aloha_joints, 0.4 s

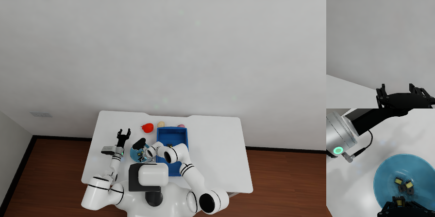R joints 107 126 -27 40 -14 18 -4, 313 137 64, 13 32 -94, 77 -63 -11, 14. L joints -14 -120 118 19 -33 60 -27, 473 277 153, 100 -7 -6, -4 -93 36, 62. Camera -112 -36 1417, 53 4 -84, 8 -100 1
[-0.243, -2.089, 2.058, 0.324, -0.571, 1.054, -0.473, 1.00, 1.876, 2.204, -0.479, 0.699, -0.247, 0.317, -0.070, 0.23]

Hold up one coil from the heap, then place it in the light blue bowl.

[-0.243, -2.089, 2.058, 0.324, -0.571, 1.054, -0.473, 1.00, 1.860, 2.212, -0.456, 0.696, -0.350, 0.309, 0.006, 0.47]
